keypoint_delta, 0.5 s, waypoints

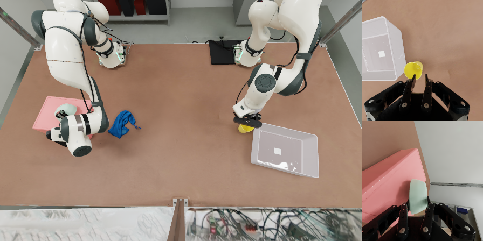R -668 773 317, -67 38 63, -27 -92 27, 48. L 347 801 289, 15 99 -5, -92 16 36, 32. Camera 941, -1 94 34, 100 2 0

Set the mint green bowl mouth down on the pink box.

R501500501512539487488467510 L503526499495501502504500498
